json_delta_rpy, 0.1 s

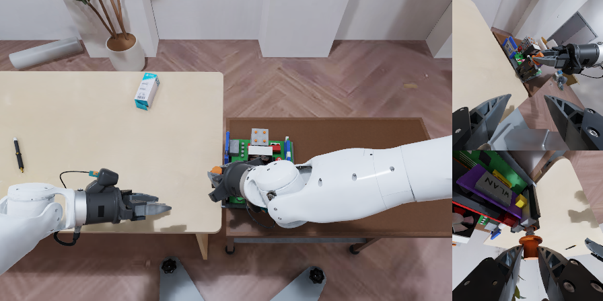R 423 105 146, 49 51 -71, -69 72 4, 24. L 335 241 135, 30 -83 -47, -50 -56 66, 66. Camera 85 64 814, 51 3 -86, 5 -100 0

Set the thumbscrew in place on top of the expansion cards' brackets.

{"right": {"position": {"x": 0.1, "y": 0.8, "z": -3.2}, "grip": 0.00}, "left": {"grip": 0.78}}
